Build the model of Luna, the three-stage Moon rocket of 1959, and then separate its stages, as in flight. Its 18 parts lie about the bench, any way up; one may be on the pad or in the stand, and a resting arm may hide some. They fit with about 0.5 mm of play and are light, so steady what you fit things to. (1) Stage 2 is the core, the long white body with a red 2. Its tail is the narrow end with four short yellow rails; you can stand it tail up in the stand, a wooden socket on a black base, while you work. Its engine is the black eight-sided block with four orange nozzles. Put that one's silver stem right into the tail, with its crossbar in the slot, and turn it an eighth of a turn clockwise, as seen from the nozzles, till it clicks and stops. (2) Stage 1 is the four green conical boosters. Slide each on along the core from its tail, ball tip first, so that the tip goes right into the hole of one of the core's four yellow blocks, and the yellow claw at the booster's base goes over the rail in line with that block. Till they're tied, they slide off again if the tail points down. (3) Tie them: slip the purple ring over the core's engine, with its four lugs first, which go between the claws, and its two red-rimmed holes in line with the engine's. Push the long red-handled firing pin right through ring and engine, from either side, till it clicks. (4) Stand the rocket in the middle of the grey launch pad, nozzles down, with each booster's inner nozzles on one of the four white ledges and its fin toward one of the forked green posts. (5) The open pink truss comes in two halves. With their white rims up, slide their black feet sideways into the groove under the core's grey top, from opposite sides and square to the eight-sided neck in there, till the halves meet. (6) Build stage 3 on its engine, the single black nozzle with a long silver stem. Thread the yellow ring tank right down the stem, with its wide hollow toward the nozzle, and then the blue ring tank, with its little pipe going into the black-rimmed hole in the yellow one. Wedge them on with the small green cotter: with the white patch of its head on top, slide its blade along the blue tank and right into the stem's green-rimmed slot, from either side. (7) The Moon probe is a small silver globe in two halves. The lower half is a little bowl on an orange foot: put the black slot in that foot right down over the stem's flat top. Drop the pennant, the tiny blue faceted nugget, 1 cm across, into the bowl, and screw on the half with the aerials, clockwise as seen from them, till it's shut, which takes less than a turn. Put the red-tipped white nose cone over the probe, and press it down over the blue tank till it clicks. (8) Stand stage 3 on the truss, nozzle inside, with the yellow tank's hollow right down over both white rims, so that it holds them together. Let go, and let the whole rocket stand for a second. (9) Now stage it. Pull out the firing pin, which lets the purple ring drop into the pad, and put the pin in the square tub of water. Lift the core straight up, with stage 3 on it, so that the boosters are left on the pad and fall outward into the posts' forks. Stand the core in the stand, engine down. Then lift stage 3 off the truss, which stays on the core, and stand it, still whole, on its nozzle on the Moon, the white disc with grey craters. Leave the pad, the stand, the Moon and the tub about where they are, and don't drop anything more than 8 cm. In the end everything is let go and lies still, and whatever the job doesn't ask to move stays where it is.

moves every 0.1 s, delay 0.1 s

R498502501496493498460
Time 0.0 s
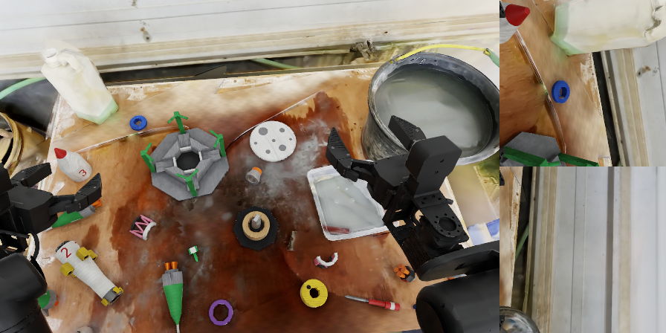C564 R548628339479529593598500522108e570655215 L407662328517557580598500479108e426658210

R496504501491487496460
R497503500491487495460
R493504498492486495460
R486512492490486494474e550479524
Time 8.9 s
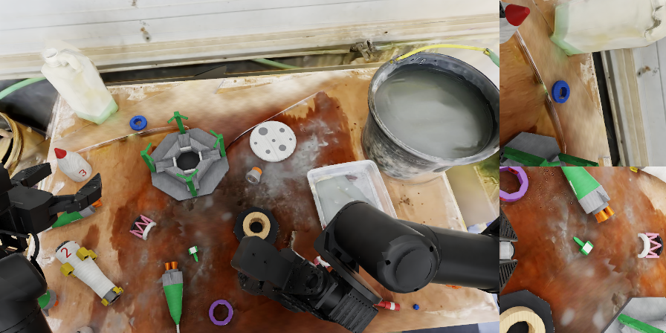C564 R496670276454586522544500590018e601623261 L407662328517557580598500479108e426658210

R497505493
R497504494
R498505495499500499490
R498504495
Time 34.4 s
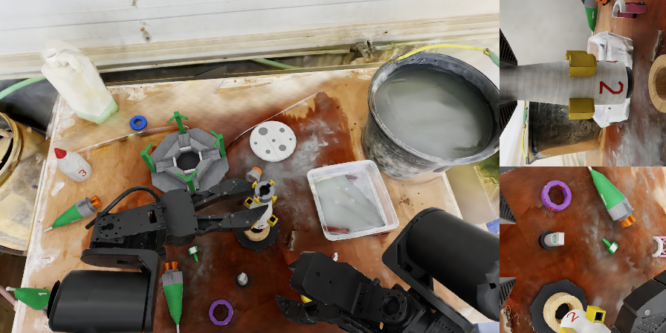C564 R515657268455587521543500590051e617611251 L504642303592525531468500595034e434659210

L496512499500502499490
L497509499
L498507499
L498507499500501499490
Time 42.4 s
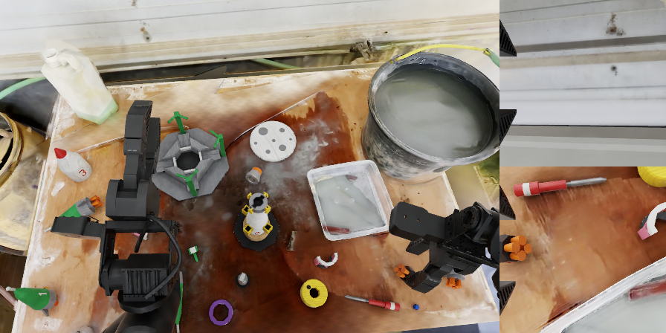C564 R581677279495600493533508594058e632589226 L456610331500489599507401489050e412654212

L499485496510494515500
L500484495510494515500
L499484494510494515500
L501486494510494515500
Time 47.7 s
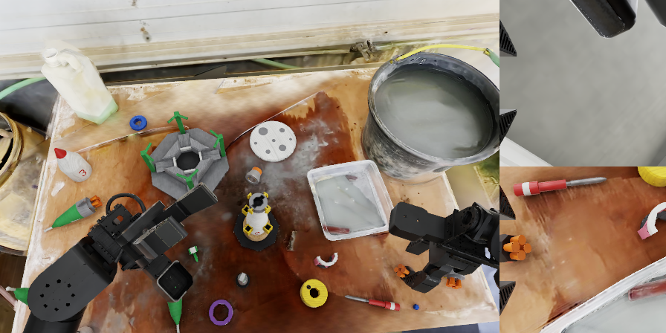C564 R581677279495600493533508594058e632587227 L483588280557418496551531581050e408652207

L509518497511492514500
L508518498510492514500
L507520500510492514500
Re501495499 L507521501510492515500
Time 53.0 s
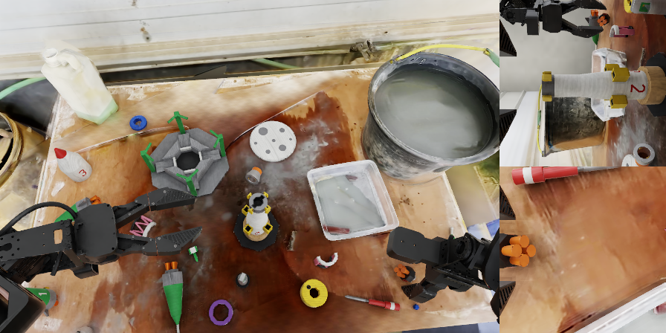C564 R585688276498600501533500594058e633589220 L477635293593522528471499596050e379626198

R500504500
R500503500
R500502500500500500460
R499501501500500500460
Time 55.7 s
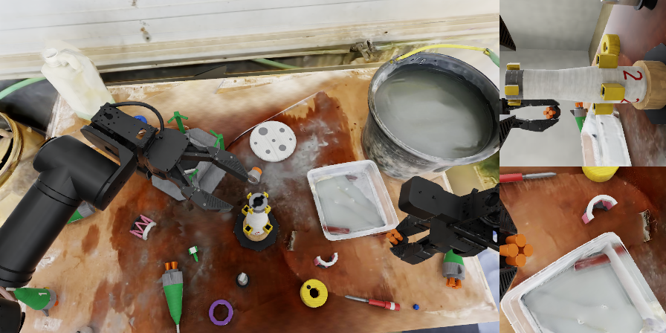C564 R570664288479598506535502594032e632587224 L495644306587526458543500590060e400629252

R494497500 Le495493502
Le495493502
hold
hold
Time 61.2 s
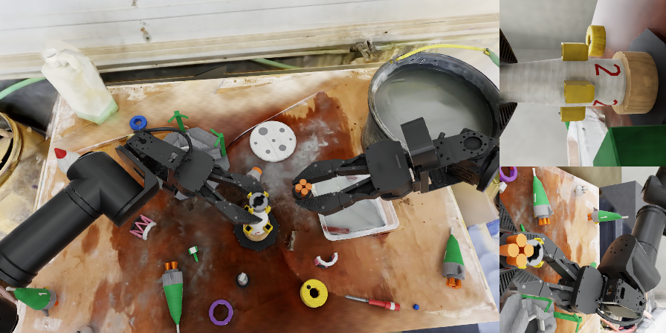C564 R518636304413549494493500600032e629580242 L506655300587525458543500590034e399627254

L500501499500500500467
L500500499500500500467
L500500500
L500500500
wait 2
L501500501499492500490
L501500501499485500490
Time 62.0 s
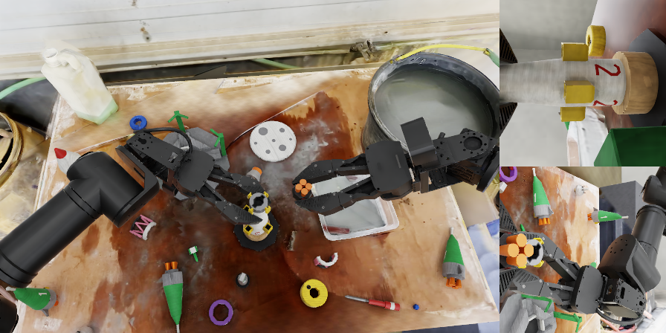C564 R518636304413549494493500600032e629580242 L506655301588525460541500591034e398627253

L499500499500483500490
L500501498500483500490
L500500498500484500490
L500500498500484500490
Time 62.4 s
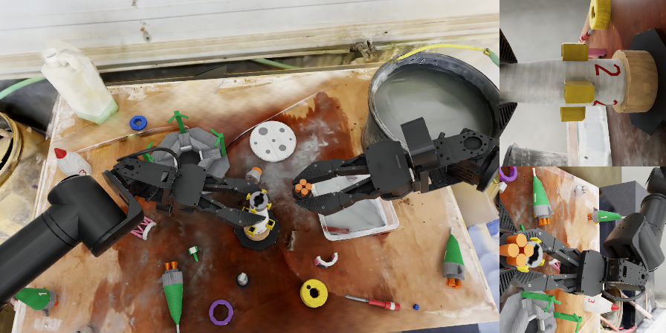C564 R518636304413549494493500600032e629580242 L506655302596525484517500599034e390627243

L500500498499483500490
L500500498499483500490
L500501498500484501490
L500501497500484500490
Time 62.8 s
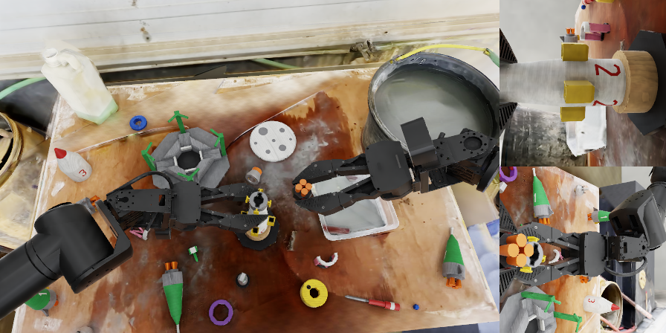C564 R518636304413549494493500600032e629580242 L506655303596525509490500600034e384625235

L500500497499483500490
L500500497499483500490
L500500496499491500490
L501500496
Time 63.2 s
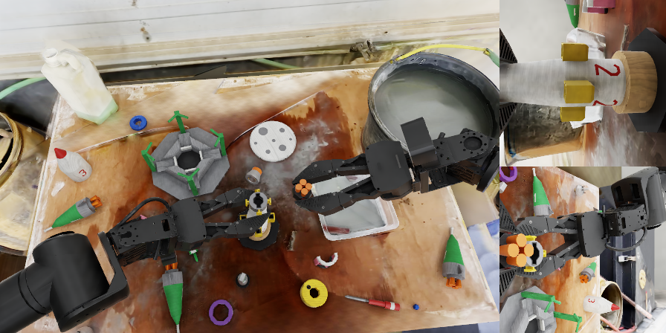C564 R518636304413549494493500600032e629580242 L506655303591525532467500594034e381625229

hold
hold
hold
R501501500e500500500
R506502501500501499490e501501496
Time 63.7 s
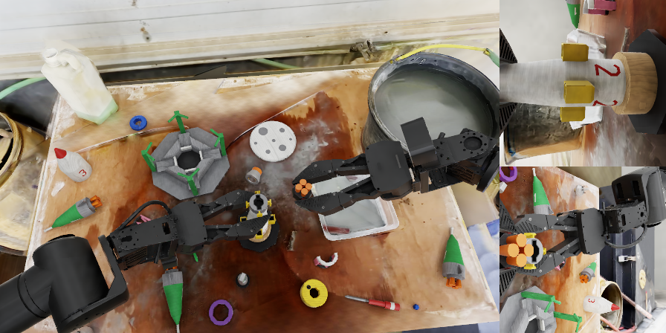C564 R518636303413549494493500600032e629580241 L506655303591525532466501594034e381625228

R513502503500502497490e503503490
R518502504500503497490e504506485
R520502504501504497490e504509482
R520504503500505498490e504514480
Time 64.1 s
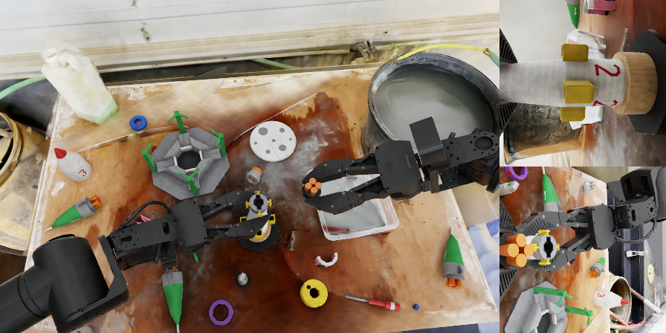C564 R524638305415553497496500600032e630582237 L506655303591525532466501594034e381625228

R516503502500505499490e503519481
R511502501500504499490e501526483
R503497502500502501490e498532488
R494494502501500503490e495534494
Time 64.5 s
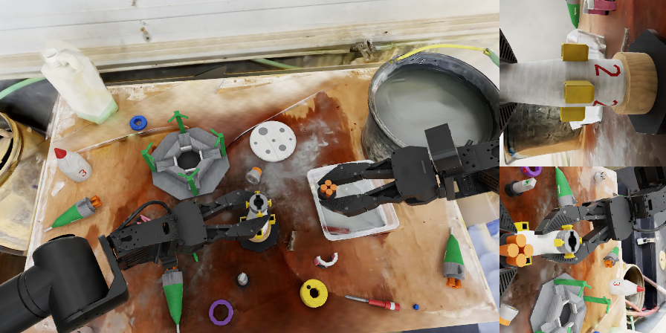C564 R531640305417555501502502600032e631590230 L506655303591525532466501594034e381625228

R488494501501499503490e493533500
R481494499501498503490e491532505
R476492499501496504490e489530510
R474491498501495504490e488527515
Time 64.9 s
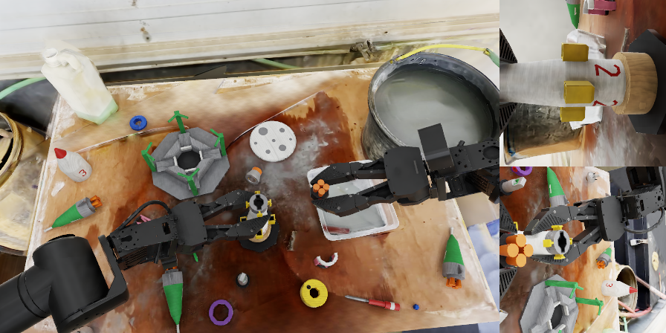C564 R526640305415552500501502600032e628603230 L506655303591525532466501594034e381625228

R475491499501495502490e488522516
R477491497501495502490e489517516
R482491498502495502490e492512513
R489495499501497501490e495507509
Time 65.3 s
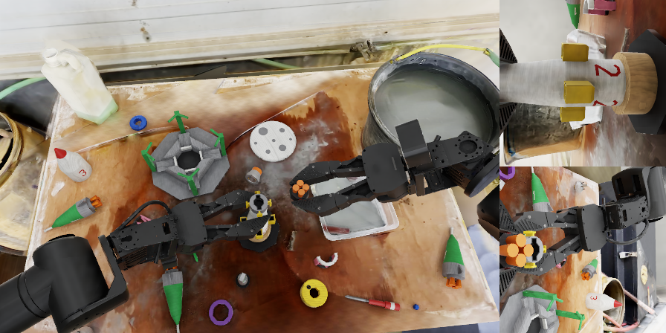C564 R516637303413550495494501600032e624611235 L506655303591525532466501594034e381625228

R495497500e498502504
hold
hold
hold
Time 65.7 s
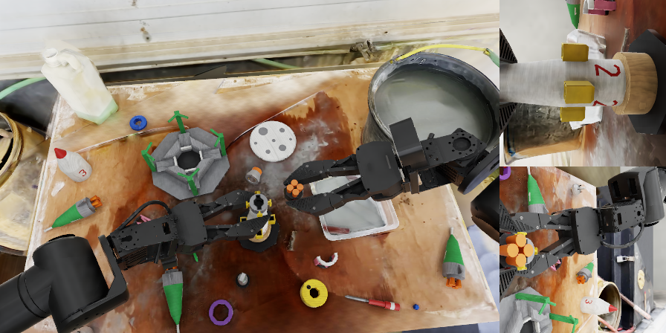C564 R515636303413549493493500600032e623613237 L506655303591525532466501594034e381625228

hold
R490502499
R481504499
R485502499
R487500500
R486502501500500499490
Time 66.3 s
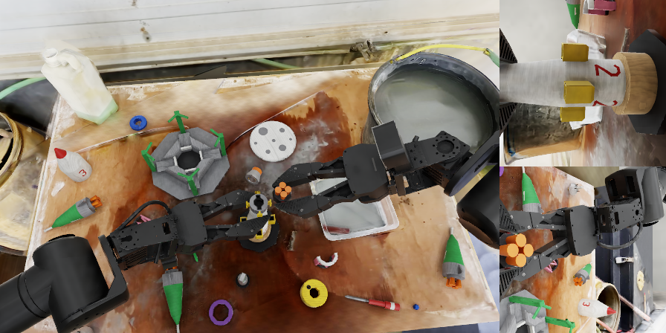C564 R509637303413549493493501600032e620616239 L506655303591525532466501594034e381625228

R485502499
R491500500
R493500500
R493501501
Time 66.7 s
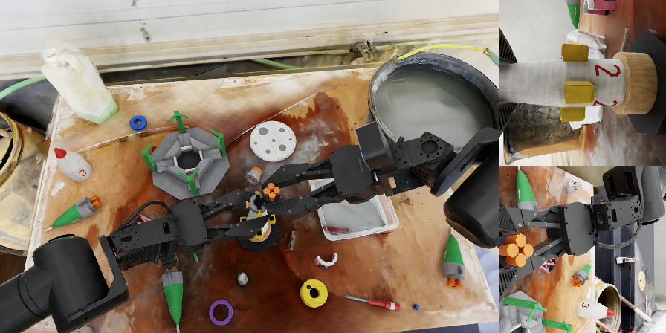C564 R505638303414550493492501600032e618618242 L506655303591525532466501594034e381625228

R492501500
R492501500
R492501500
R493501500
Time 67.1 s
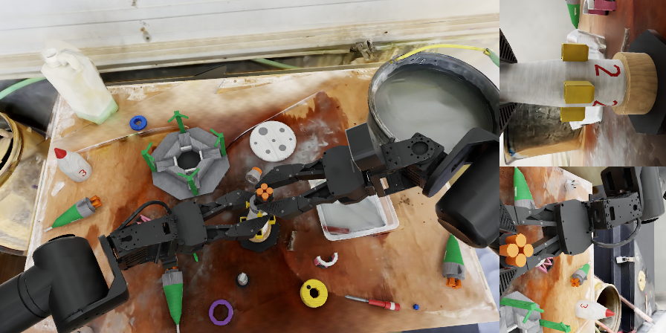C564 R502638302414550493492501600032e616619244 L506655303591525532466501594034e381625228

R495501500
R498500500
hold
hold
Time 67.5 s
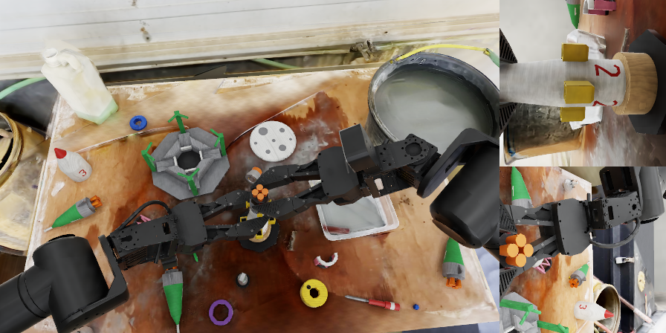C564 R500639302414550493492501600032e615620245 L506655303591525532466501594034e381625228

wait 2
R501501501500501499490
R501503501
R500505500
R500507500
R501509499
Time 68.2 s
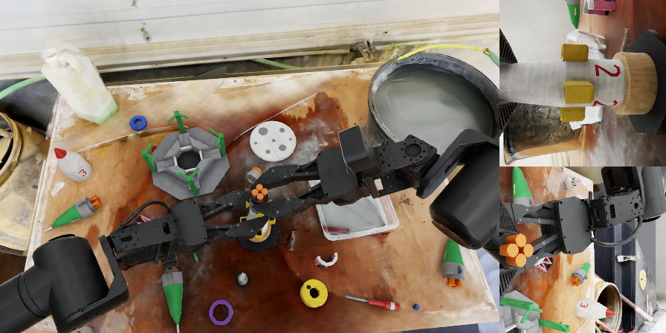C564 R500639302414550494493500600032e615620244 L506655303591525532466501594034e381625228

R501509500
R502511500
R502513500
R503516500
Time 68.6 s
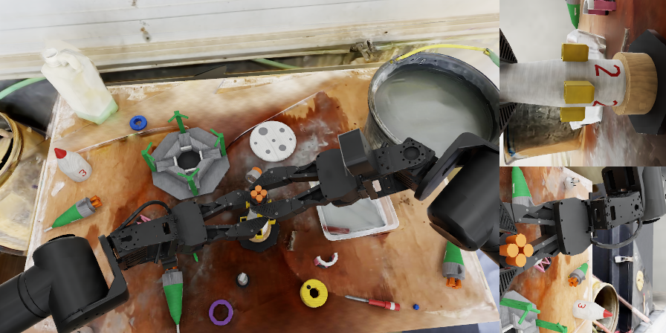C564 R499640302413549494492499600032e615621244 L506655303591525532466501594034e381625228

R503515500
R504515500498501498490
R504515500497501497490
R504515500497502497490
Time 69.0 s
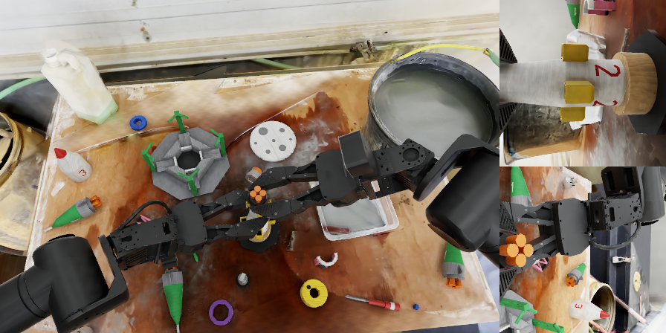C564 R499640302413548494491497600032e615621243 L506655303591525532466501594034e381625228

R505515501497502497490
R505515501497502497490
R505515501497502497490
R505515501497502497490
R505515501497502497490
R505515501497502497490
R505515501497502497490
R505515500497502497490
R505515501497502497490
R504509501497502497490
R504504501497502497490
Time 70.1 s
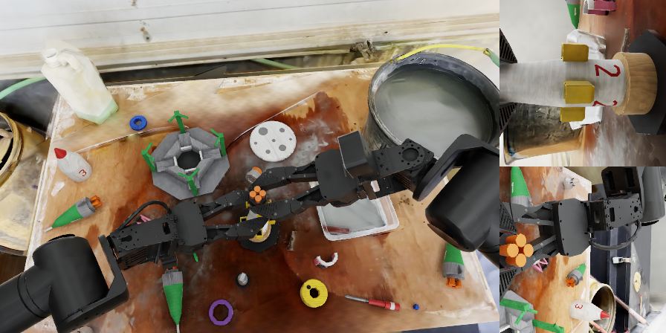C564 R499640302413548494491498600032e615621243 L506655303591525532466501594034e381625228

R504499501497502498490
R503494501
R507493501
R512495501
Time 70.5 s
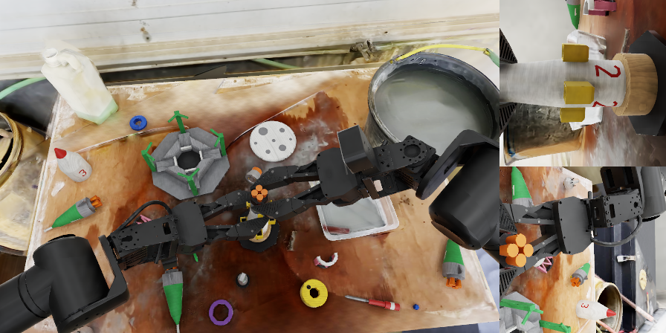C564 R500639302414550494493501600032e615620244 L506655303591525532466501594034e381625228

R516498501
R516500500
R516499501
R516500500500500500490
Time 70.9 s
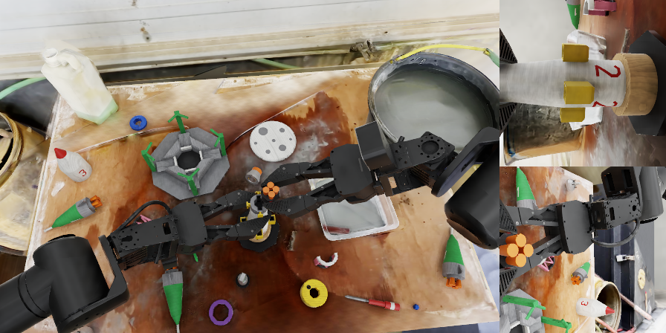C564 R505637303414550494493500600032e618617242 L506655303591525532466501594034e381625228

R510501501
R509502500
R510500500
R511500501
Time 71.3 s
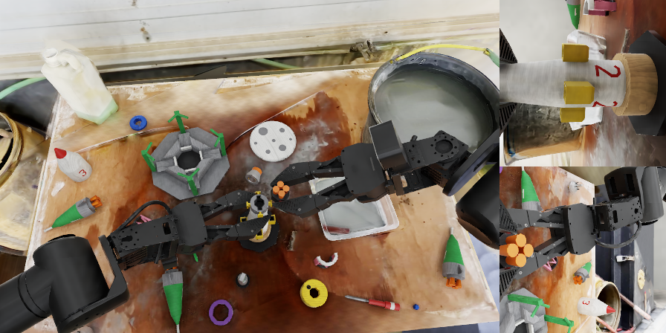C564 R509636303413550494493500600032e621615240 L506655303591525532466501594034e381625228

R506501500
R506501500
R507500500
R509500500
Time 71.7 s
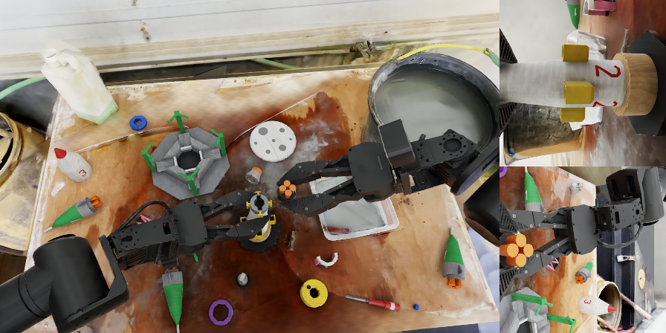C564 R512636303413550494493500600032e622614238 L506655303591525532466501594034e381625228

R508500500
R506501500
R503501500
hold
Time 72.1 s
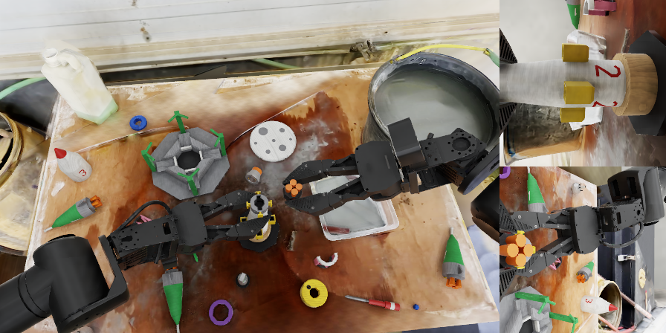C564 R514636303413550494493500600032e623612237 L506655303591525532466501594034e381625228

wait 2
R500511488499495500490
R498520476499491499490
R498523475499492499490
R498523475499492499490
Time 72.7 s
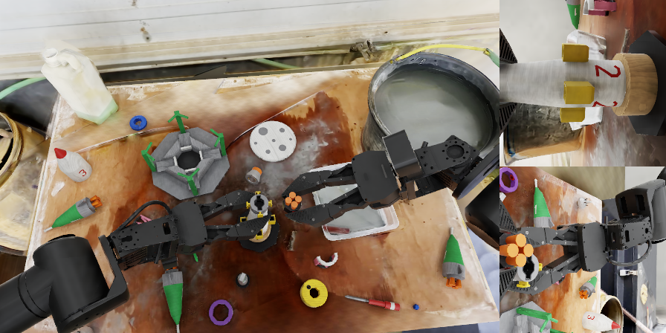C564 R514640298414550487485500599032e623613236 L506655303591525532466501594034e381625228

R497526473499491499490
R497525476499492500490
R497525477498493500490
R497527476498492500490
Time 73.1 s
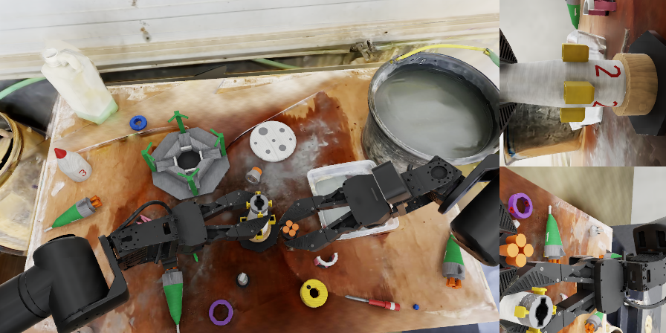C564 R513649288417551477473500596032e623615233 L506655303591525532466501594034e381625228

R497526477499492500490
R496527477499493500490
R496528476499492501490
R496527477499493501490
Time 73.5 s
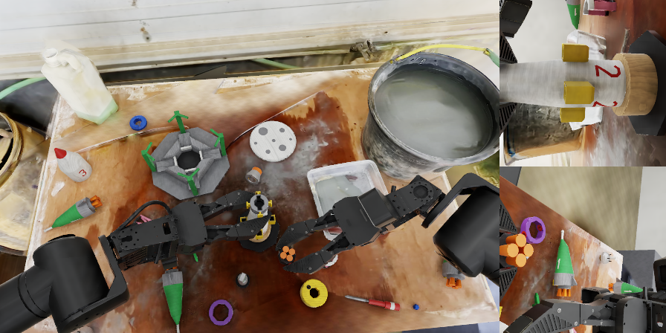C564 R513660278420551467462501593032e621618231 L506655303591525532466501594034e381625228

R496528479499493500490
R496528478500493500490
R495525481500494501490
R497515488499496501490
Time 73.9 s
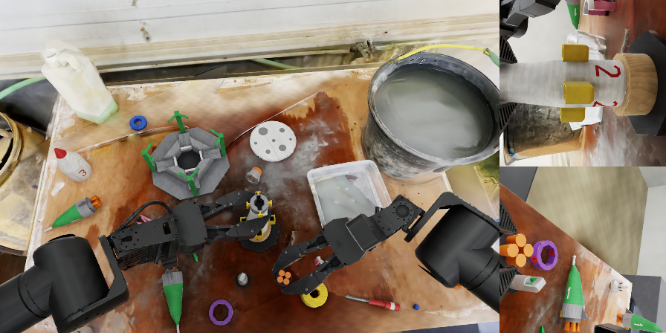C564 R512671270424551459453500588032e618623230 L506655303591525532466501594034e381625228

R497513490499497500490
R498513491500497500490
R498512491500497501490
R498511493500497501490
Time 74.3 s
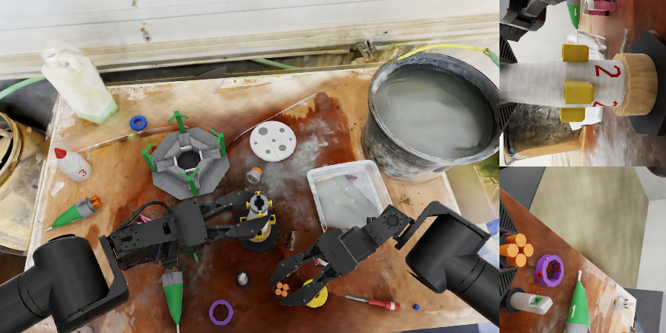C564 R511677266426550455449501586032e616626229 L506655303591525532466501594034e381625228

R498509493
R498507495500498500490
R498506495
R498506496500498500490
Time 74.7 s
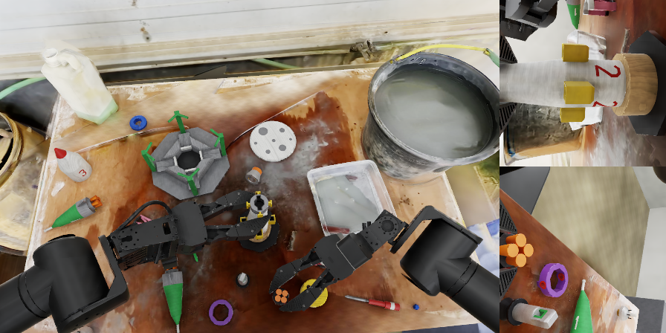C564 R511680263427550453446501584032e615628229 L506655303591525532466501594034e381625228

R498506496
R498505497
R499503498
R499502499
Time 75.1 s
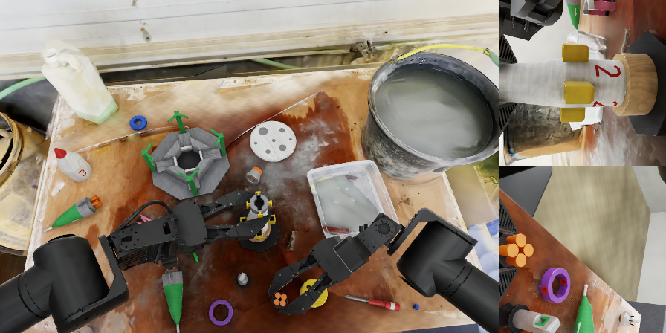C564 R511682262428550452444500583032e614629229 L506655303591525532466501594034e381625228

hold
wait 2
R499509500
R498517500
R498516500
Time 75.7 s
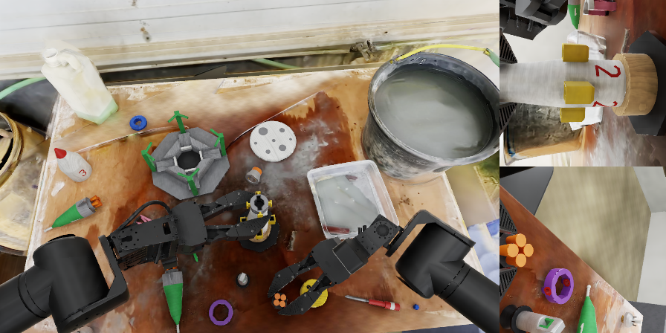C564 R511685262428550452445500583032e613630228 L506655303591525532466501594034e381625228

R499511500
R500505500500499500518
R500502500500499500518
R500502500500500500516
